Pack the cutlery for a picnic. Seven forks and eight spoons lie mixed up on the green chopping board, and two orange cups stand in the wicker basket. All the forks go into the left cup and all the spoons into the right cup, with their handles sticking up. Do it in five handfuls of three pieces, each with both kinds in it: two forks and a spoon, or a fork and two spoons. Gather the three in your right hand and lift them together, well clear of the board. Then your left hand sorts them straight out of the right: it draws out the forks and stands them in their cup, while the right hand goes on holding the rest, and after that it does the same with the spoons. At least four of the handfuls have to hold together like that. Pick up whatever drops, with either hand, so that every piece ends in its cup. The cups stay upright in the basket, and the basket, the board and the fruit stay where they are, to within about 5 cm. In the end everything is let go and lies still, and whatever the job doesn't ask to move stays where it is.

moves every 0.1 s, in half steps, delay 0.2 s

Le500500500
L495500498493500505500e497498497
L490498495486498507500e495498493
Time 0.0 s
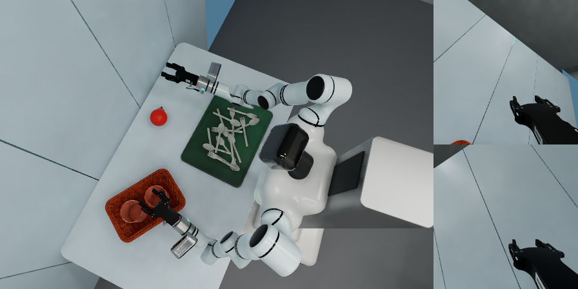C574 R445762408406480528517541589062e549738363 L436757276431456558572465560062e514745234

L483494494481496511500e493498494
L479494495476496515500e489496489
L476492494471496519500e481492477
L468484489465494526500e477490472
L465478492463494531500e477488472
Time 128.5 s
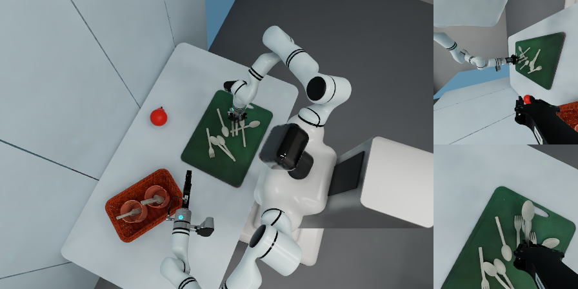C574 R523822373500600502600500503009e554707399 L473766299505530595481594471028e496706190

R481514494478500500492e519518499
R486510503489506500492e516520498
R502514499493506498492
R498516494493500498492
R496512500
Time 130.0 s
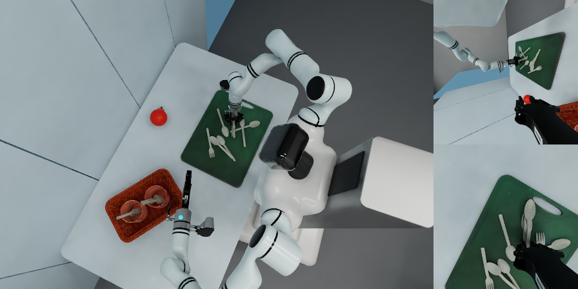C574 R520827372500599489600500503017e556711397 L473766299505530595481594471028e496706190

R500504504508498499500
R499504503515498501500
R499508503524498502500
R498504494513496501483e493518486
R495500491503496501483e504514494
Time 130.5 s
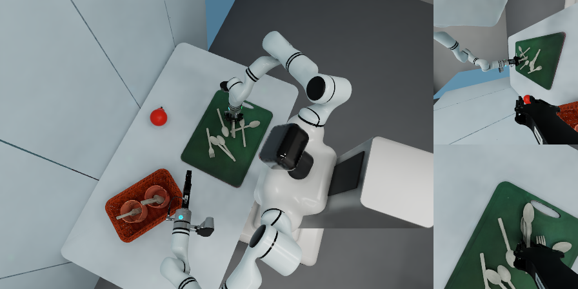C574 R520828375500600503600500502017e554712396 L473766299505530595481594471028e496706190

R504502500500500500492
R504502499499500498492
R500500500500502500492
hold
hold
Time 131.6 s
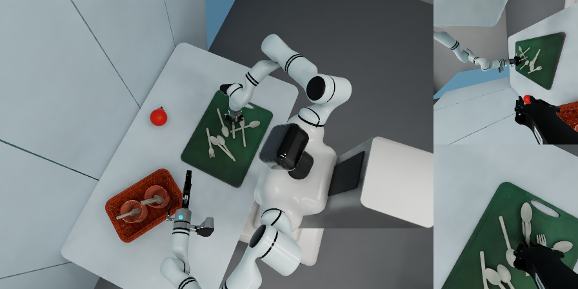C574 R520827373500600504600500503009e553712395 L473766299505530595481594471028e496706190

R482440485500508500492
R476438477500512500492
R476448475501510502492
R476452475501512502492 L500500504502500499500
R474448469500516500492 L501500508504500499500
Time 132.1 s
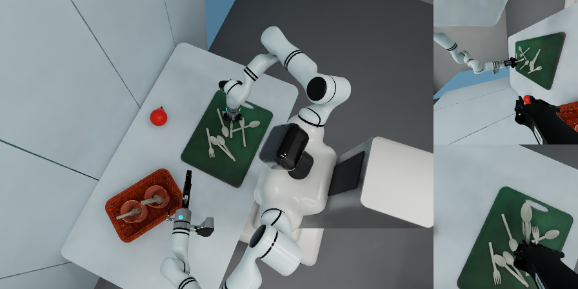C574 R516813368500600503600500494009e550706397 L473766299505530595481594471028e496706190

R467444463498516501492 L502500512
R481468477500508500492 L501498508
R483468477500508500492 L501498515506500498500
R477454468500514500492 L505498524509500495500
R466444460499516503492 L508496531511500494500
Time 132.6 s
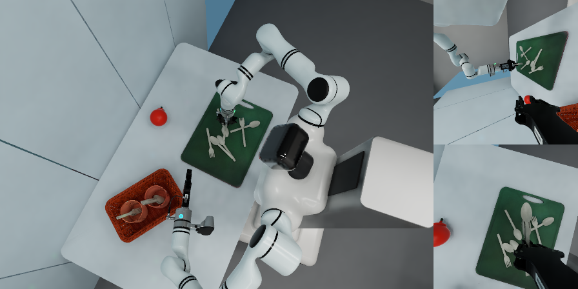C574 R511802362501600503598500480009e544702395 L473766301505528596483595473028e496709192

R482468475500508500492 L505498519507500495500
R482468475500508500492 L506498521507500495500
R477454468500516500492 L507498529511500494500
R466444461498516501492 L511496536512502493500
R481468479500508500492 L507498523507502495500
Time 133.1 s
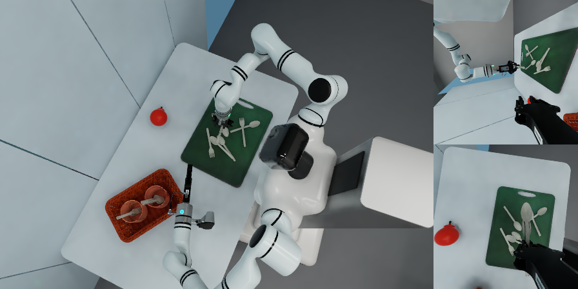C574 R504790354500600502594501467009e537698391 L474766307506520598487597480028e496714195

R479468478500508500492 L507496523507502495500
R475456469500516500492e474488476 L507498529511500494500
R466446461499516503492e470484471 L510496537512500491500
R485470478500508500492 L507496523509500495500
R487474482500508500492 L505496519507502497500
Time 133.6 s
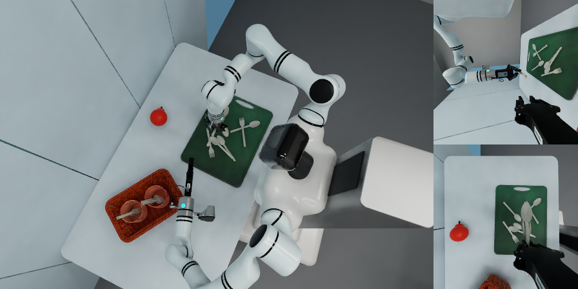C574 R498779346500600501589500455009e531693386 L476766314507512599493599488028e496720200

R485470478499510498492 L503498520505500496500
R480468475500508500492 L506496521507500495500
R485474482500508500492 L504498516505500496500
R488480485500506500492 L503498514504500499500
R492486490 L502496510
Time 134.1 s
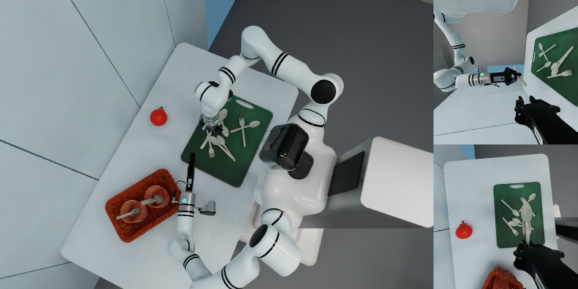C574 R494772341500600500586500448009e527690382 L477766318507507599496600493028e496724204

R495488491500504500492 L501498508504502499500
R495490493 L501498508
R495490493500504500492 L504496509
R495490491 L503496507504500499500
R495492491500502500492 L501498508
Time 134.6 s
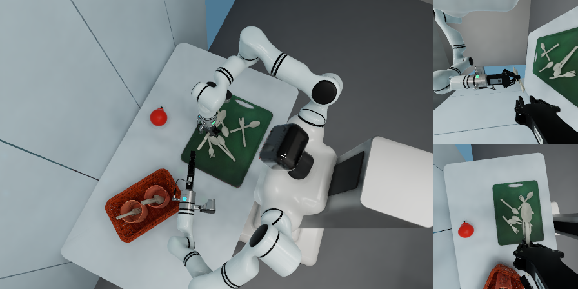C574 R493769339500600500584500445009e525688380 L477765319508506600497600495028e496726206

R495492493500504500492 L501498508
R497494497 L500496506
R499496498 L500496504
R499498498 L499496503
L499496503
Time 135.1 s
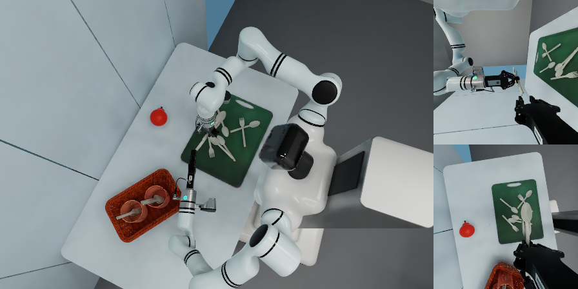C574 R492768338500600500583500444009e524687379 L478766320508505600498600496028e496727207

hold
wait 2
L505500507
L509500512
L514500520
L517502523
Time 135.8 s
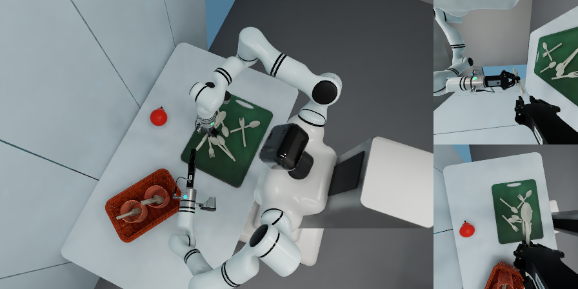C574 R492767338500600500583500444009e524687379 L478765322508504600497600496028e496727208

L518502519
L514504514
L511504513
L513502512
L511502511
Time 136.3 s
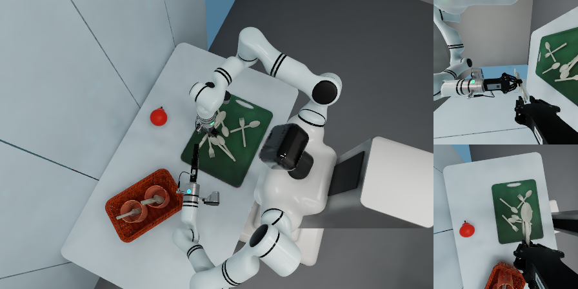C574 R492767338500600500582500443009e524687379 L481765327508504600498600496028e497729209

L509504507
L509504507
L510502509
L509502507
L507502502499500498473
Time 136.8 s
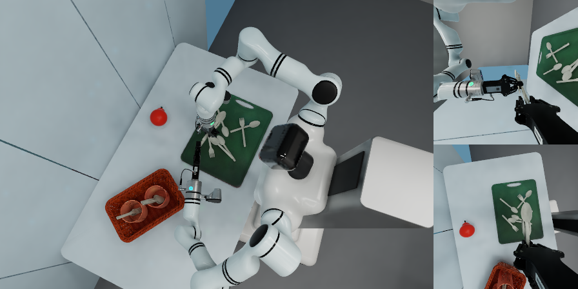C574 R492767338500600500582500443009e524687379 L482765329508504600498600496028e497729210

L504504500499500498473
L502504499499500498485
L501504497
L501504497
L501504497
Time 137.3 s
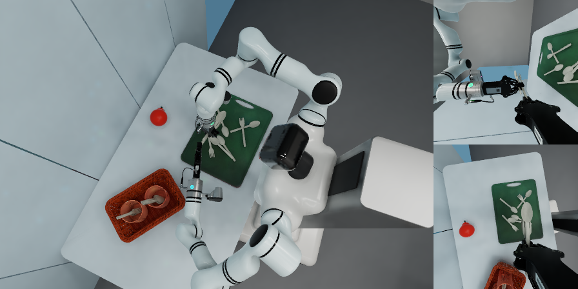C574 R492767338500600500583500444009e524687379 L483765330508504600498600497004e498730210

L501504497
hold
hold
hold
R499502503500500500507
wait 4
L500502500
L501502502
R501500502501500502508 L501508504
L504512505
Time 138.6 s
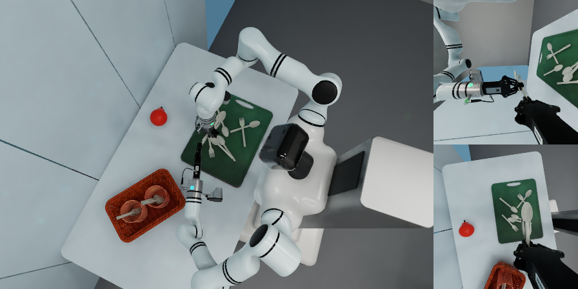C574 R492768337500600500583499444009e524687379 L483765329508504600499600496003e498730210

L504522505
L504530505
R499496496 L500538500
R499498496 L499542496495502504498
R502500495 L486518486495502508498
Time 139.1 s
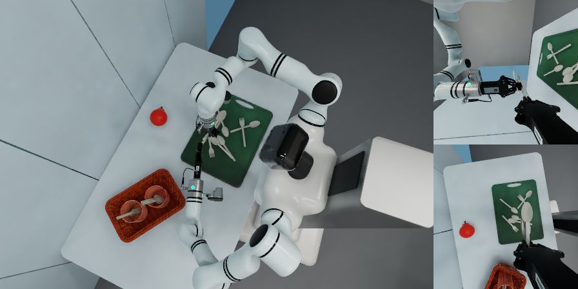C574 R491768339499600501582501443009e524687379 L484772329508504600499600496003e498731212

R504502494 L479500478494502513498
R503502497499500498490 L467498463489502517498
L462494456487502518498
R502500499499500498492 L457484454484502521498
R502500499500500500492 L456476457481502524498
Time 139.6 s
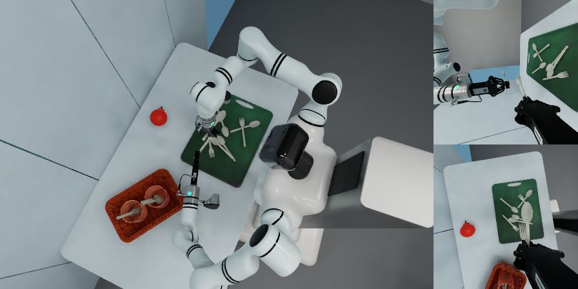C574 R491768338500600500582500443009e524687379 L479776321509515598487598486003e495726209

R500500500500500500492 L452464458478502527498
L451456461477502530498
L466466477488502519498
L466468477485502518498
L462458472481504524498
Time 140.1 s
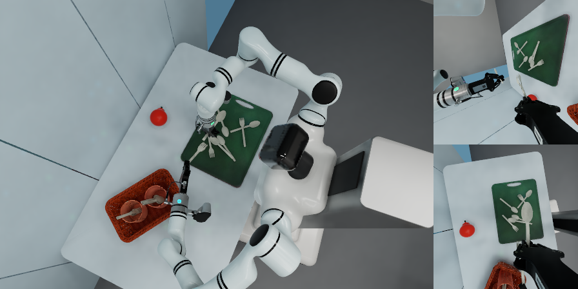C574 R492768338500600500582500443009e524687379 L469769311506534594467589470003e490709198

L467464480486504520498
L466466478486502520498
L464456473481504524498
L469466480487502518498
L469472480489504517498
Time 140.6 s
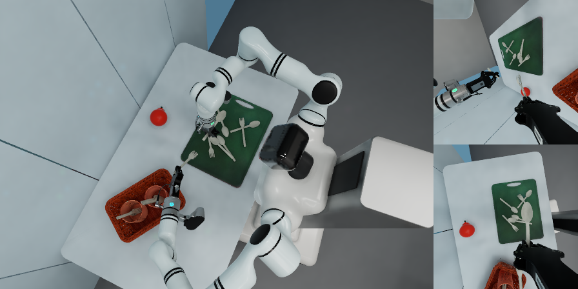C574 R492768338500600500582500443009e524687379 L461762303500550587451576457003e487693195

L464472473484504521498
L455476466484504521498
L455486466489504515498
L455492466490502514498
L458490469490502514498
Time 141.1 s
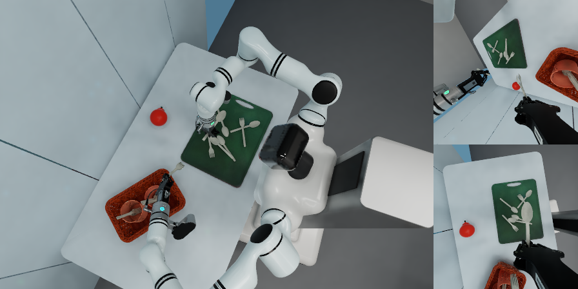C574 R492768338500600500582500443009e524687379 L450758294494560580440561449003e486679195

L458490467490502514498
L456490467490504514498
L458492467490504514498
L458492469490504514498
L458492469490502512498
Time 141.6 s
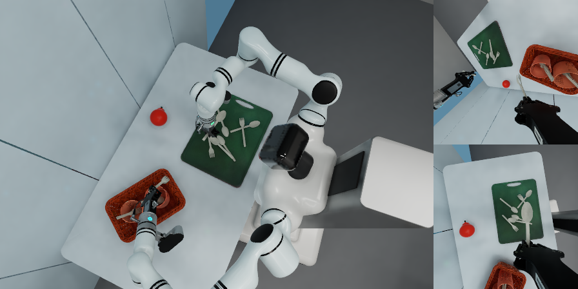C574 R492768338500600500582500443009e524687379 L439758283487567573431547444003e486675195

L456492469490502512498
L456492469490504514498
L456492469490504514498
L458492469490502514498
L456492469490502514498
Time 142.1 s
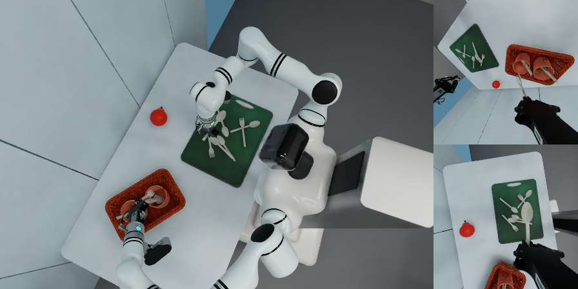C574 R492768338500600500582500443009e524687379 L427758272480573565426532441003e486672196

L459492471490502512498
L464492477492504512498
L474492488496504508498
L480494493498502505498
L484494497498502505498
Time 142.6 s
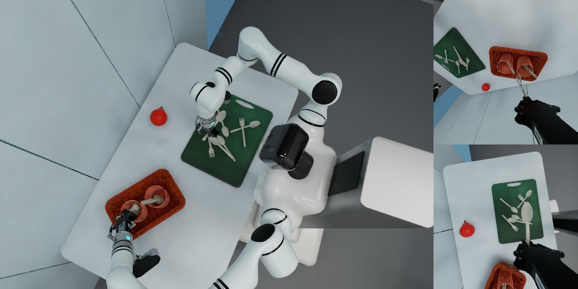C574 R492768338500600500582500443009e524687379 L417757262472576558422518440003e485672197

L484494497498502505498
L489496500500502504498
L493496503500502504498
L493496505
L493494503
